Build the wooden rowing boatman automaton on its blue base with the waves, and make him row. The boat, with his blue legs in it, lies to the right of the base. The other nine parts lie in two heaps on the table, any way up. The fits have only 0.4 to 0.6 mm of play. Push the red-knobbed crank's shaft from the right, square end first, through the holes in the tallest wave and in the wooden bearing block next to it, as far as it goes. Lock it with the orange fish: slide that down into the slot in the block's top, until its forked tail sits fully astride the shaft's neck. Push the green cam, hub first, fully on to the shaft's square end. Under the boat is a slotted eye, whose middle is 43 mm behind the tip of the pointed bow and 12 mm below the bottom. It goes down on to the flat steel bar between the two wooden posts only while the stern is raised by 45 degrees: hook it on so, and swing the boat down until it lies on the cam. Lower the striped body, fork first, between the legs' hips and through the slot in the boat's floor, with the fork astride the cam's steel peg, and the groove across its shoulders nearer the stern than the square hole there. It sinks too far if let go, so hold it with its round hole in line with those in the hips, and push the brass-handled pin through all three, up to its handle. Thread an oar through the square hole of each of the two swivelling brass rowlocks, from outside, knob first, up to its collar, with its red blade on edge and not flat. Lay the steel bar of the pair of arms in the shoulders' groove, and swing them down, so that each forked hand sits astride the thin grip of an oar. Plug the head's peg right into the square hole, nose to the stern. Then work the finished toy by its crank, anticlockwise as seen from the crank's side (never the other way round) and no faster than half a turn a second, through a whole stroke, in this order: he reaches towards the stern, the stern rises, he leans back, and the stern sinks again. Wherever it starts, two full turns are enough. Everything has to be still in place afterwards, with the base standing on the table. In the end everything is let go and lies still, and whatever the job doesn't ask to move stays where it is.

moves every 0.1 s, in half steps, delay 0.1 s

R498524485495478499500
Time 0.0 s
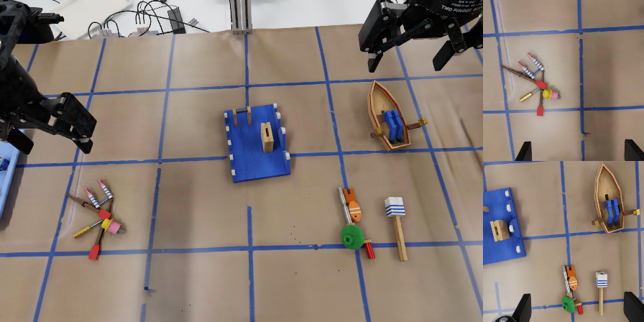C566 R555589326503600503600497494088 L428598300497599489600503498087

R497548472489458497500
R494578455481432495482
R492598441476414496482
R492610432472402496482
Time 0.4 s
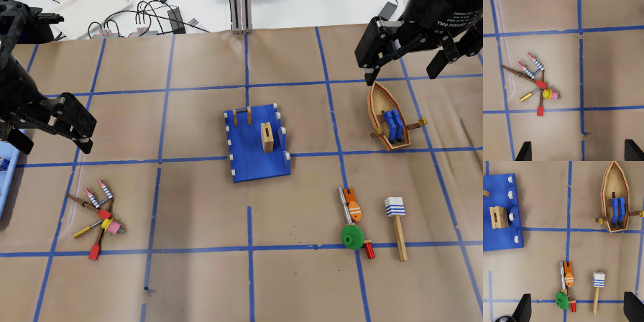C566 R554594323504600500599496509088 L428598300497599489600503498087

R491618428469394500490
R490622426468392501500
R490624426467390504500
R489626425466390506500
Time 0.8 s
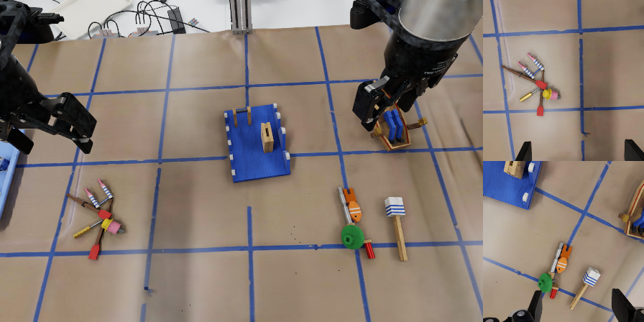C566 R553608314507599490587499550069 L428598300497599489600503498087

R491626424466390509500
R491626424463390513500
R491626424462390514500
R492626425461390517500
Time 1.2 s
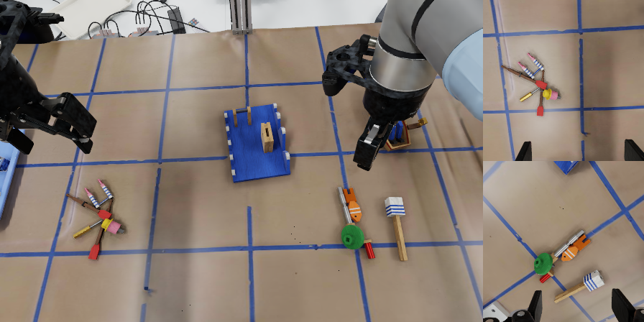C566 R552623305511597479555511583069 L428598300497599489600503498087

R490624426460392519500
R490624426460392522500
R490624426458394523500
R492624425457396526500
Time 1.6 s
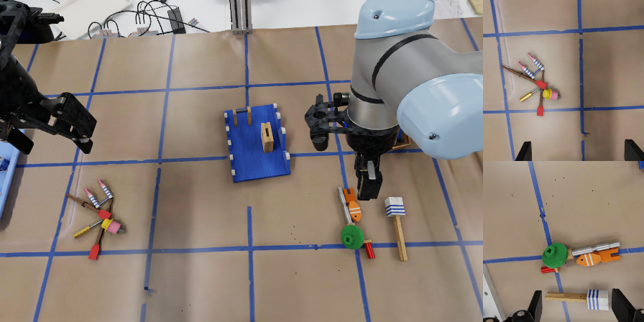C566 R551638296515594469512529595069 L428598300497599489600503498087

R492626425457396526500
R500620430467418522500
R505616436475442517500
R507586454485464509500
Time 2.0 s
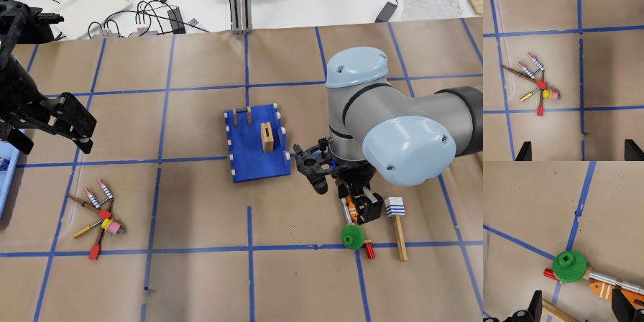C566 R550653288520590461471543585069 L428598300497599489600503498087

R506558468491480505500
R503532482495490503500
R502516492
R502508496
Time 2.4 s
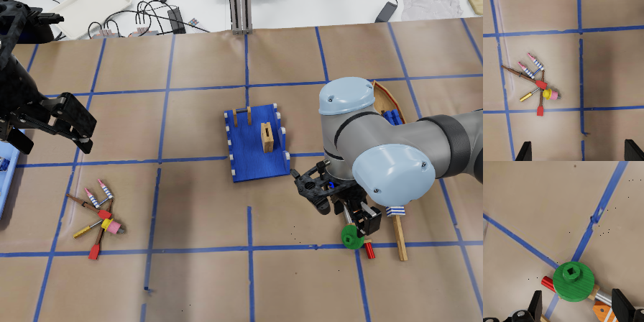C566 R551661283522589459460546579069 L428598300497599489600503498087

R501504497
hold
hold
hold
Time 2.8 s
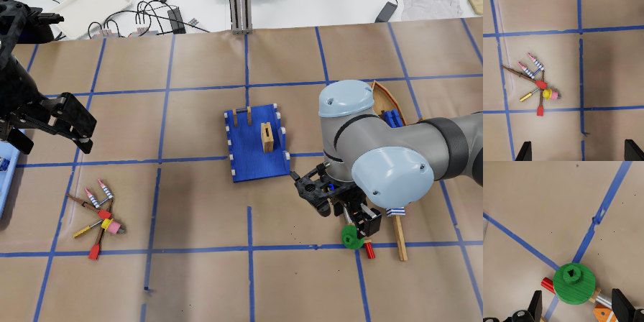C566 R551662283522588459459547578069 L428598300497599489600503498087

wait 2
R505518492504504500500
R508536483508506502500
R512550477510506501500
R512558474508506502500
R512554477507504500500
R511550479
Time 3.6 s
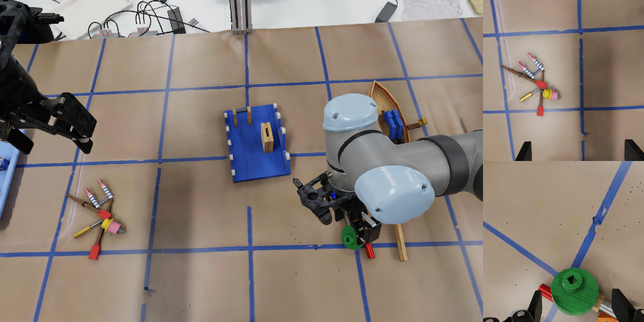C566 R552667280520590461461544581069 L428598300497599489600503498087

R510542482
R508534486
R505524490
R503514493
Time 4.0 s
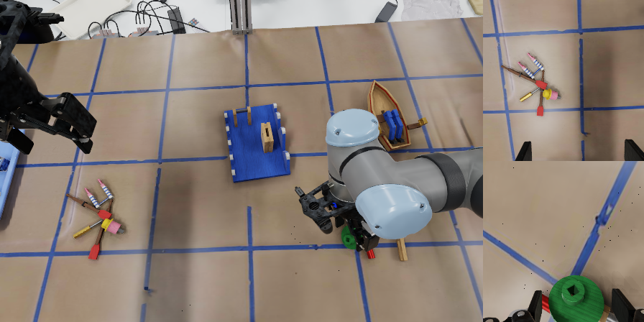C566 R553672278520590462461543582069 L428598300497599489600503498087

R502508496500500500460
R502504499500500500460
R502502499500500500460
hold
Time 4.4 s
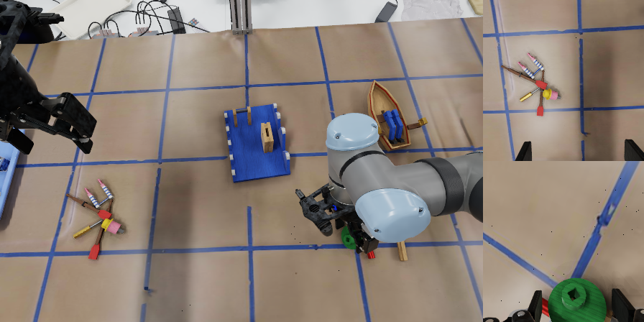C566 R554674277520590462461543582069 L428598300497599489600503498087

R500500500500498500460
R500500500500498500460
R500500500500500500460
hold
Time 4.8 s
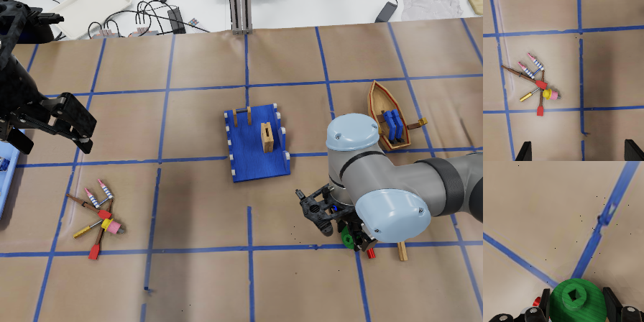C566 R554674277520591462461543582054 L428598300497599489600503498087

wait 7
R501472502
R501444502
R496440551505502520490
R491446601512504539490
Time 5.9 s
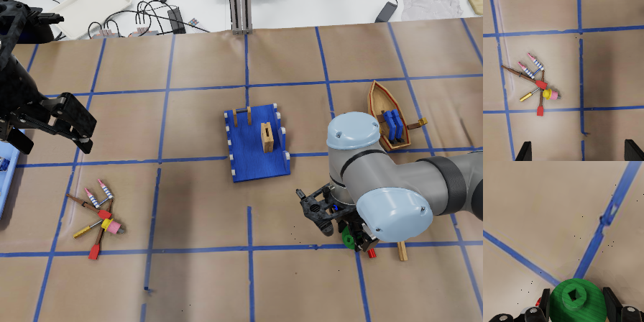C566 R554672277519590462461543582054 L428598300497599489600503498087

R487466651519504559490
R484482685528504572490
R483496707537502576490
R484502716545500578490
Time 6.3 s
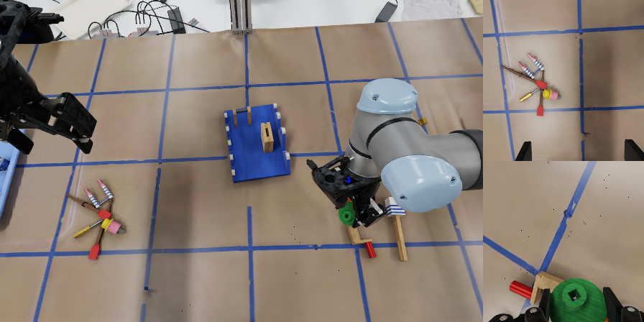C566 R552667292499595468455529585054 L428598300497599489600503498087

R487506717552498574490
R487506714556496569490
R491508688554494558490
R490508665552494550490
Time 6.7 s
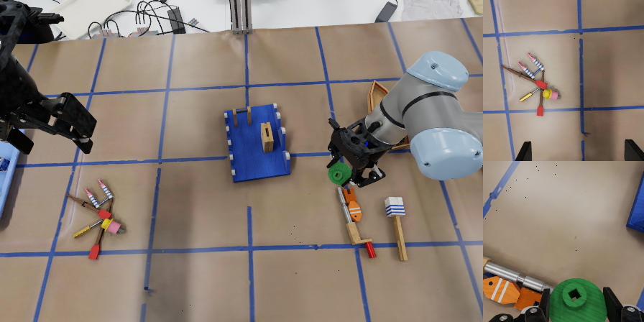C566 R550668318469594486451497587054 L428598300497599489600503498087

R496520620538496535490
R498532581525498522490
R500536549514498512490
R501538528509498506490
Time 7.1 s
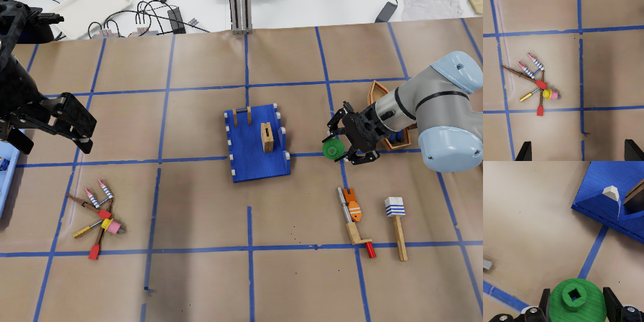C566 R549670333454589501452474584054 L428598300497599489600503498087

R501530513
R501520509
R502512503
R501506502
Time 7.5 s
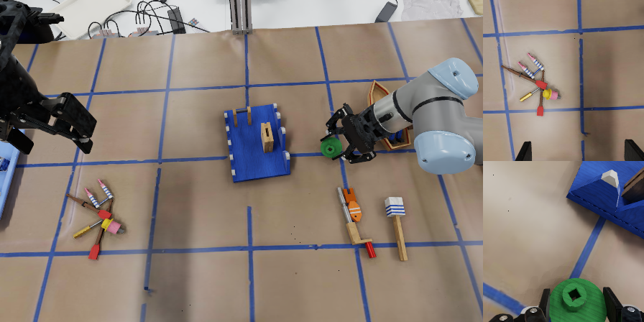C566 R549674336452588503452471583054 L428598300497599489600503498087

hold
hold
hold
hold
R500500500500500500514
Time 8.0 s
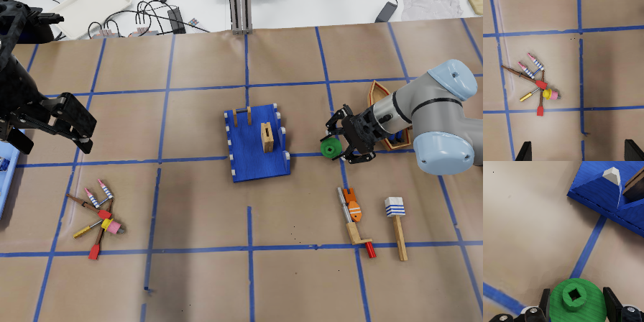C566 R549675336452587503452471583054 L428598300497599489600503498087

R500500500500500500511
R500500500500502500511
R500500500500502500511
R500500500499502498508
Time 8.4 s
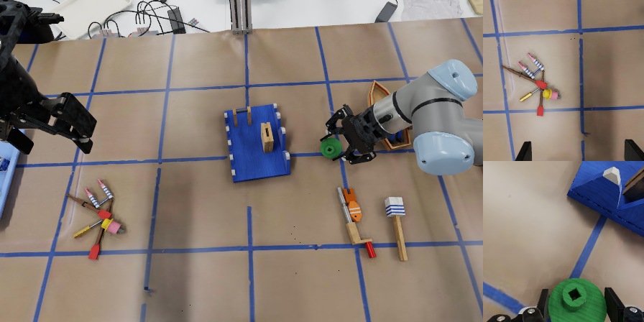C566 R549675336452587503452470583061 L428598300497599489600503498087

hold
hold
hold
hold
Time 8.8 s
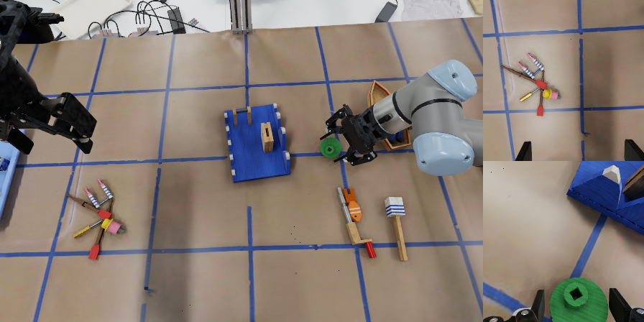C566 R549675336452588503453471583065 L428598300497599489600503498087

hold
hold
hold
R513472499
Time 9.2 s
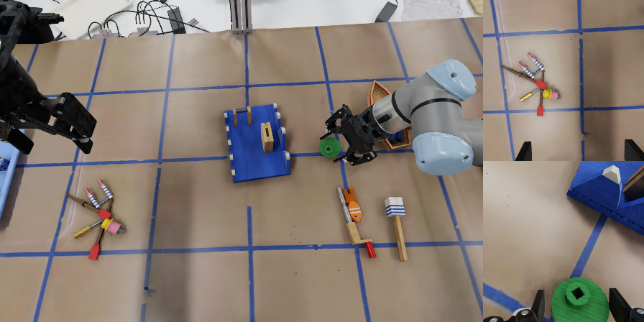C566 R549675336452588503453471583065 L428598300497599489600503498087

R527448495
R533440473488522496500
R534440449474544492500
R529452424461570486469
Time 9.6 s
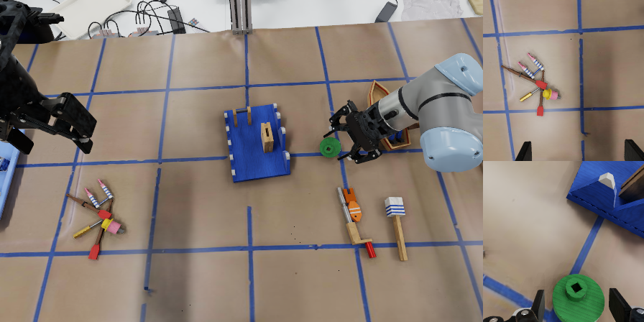C566 R551670335453588503454473585065 L428598300497599489600503498087

R522466405454586481469
R518474395450598479469
R514478388452604478490
R510480386453608477484
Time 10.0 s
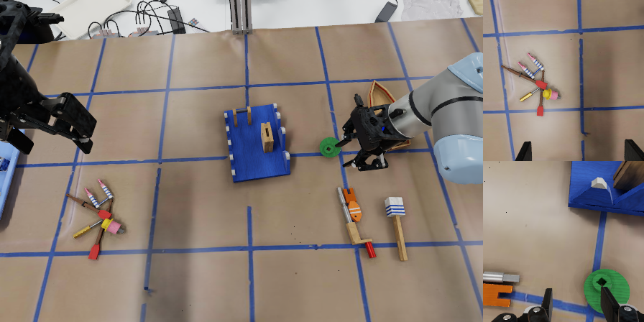C566 R554665325460592501483491598043 L428598300497599489600503498087

R510482386455610476500
R510482386459612476500
R510482386461612475500
R512482385466614474500
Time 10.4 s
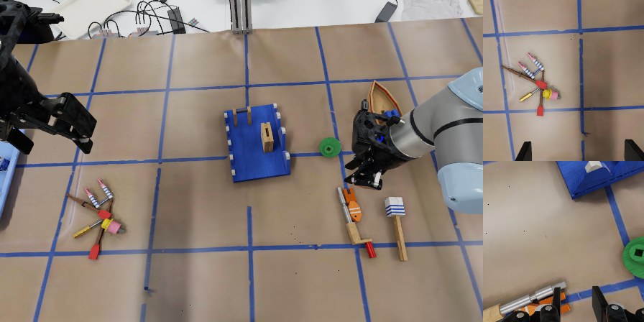C566 R555662312470595500529510595034 L428598300497599489600503498087

R511482383468616475500
R511482383473616474500
R511482383477618474500
R510484386480618475500
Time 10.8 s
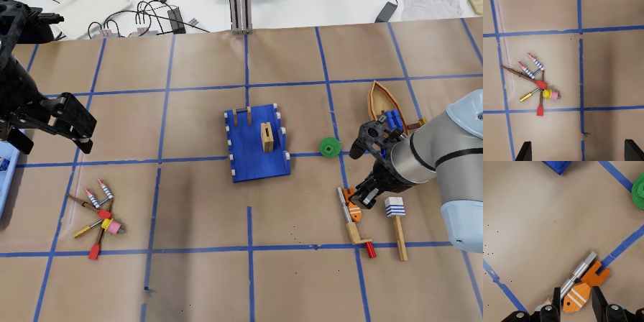C566 R556660300479598498566516574034 L428598300497599489600503498087

R511486388483618473500
R508514409489596478500
R505540427492574484500
R501542452495546489500
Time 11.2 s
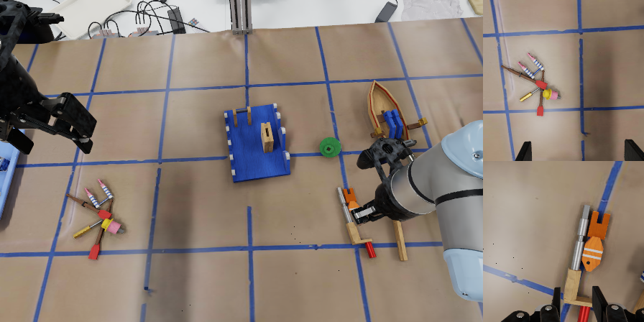C566 R558658285490599498595510528034 L428598300497599489600503498087

R501534471497526495500
R500522484498514497500
R499514491499506498500
R500508496
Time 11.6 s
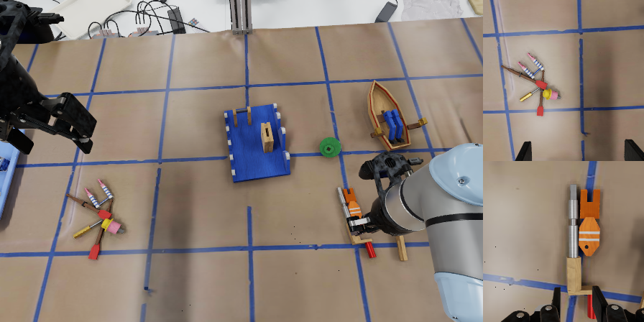C566 R558662281493600498599507514034 L428598300497599489600503498087

R500506496
R501504497
hold
hold
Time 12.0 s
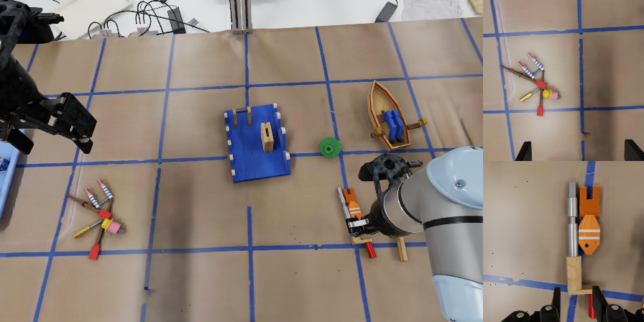C566 R558663281493600498599507513034 L428598300497599489600503498087

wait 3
R502508503496500505500
R503516505490498511500
R503528505488498514500
R501538506487498517500
